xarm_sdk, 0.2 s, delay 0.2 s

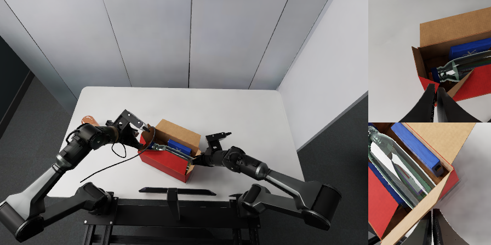R 160 -111 162, 34 39 -85, 33 -90 -29, 0. L 212 154 276, 48 -33 -81, -58 -82 -1, 0. Camera -158 -40 978, 51 1 -86, 2 -100 0
right.set_servo_cartesian([160.4, -110.7, 161.9, -161.5, -25.9, 11.7])
right.set_gripper_position(0)
left.set_servo_cartesian([211.8, 153.6, 276.4, -179.5, -35.6, -35.5])
left.set_gripper_position(0)

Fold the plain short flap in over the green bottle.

right.set_servo_cartesian([186.3, -57.2, 162.1, -162.5, -24.3, 14.9])
left.set_servo_cartesian([211.6, 153.6, 276.7, -179.5, -35.7, -35.5])
